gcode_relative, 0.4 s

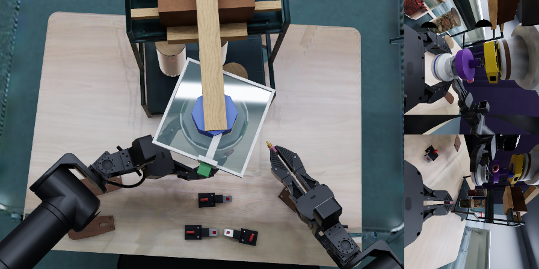R 361 -106 78, 78 55 -29, 57 -82 1, 8. L 373 30 154, 39 -88 -29, -92 -37 -10, 84. Camera 167 53 1206, 20 1 -98, 6 -100 0

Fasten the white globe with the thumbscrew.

T1 G91 G1 X-23.1 Y37.8 Z7.2 A0.0 B-0.1 C4.6 S0.0
T2 G91 G1 X0.0 Y-0.3 Z0.3 A0.0 B0.0 C0.0 S70.0
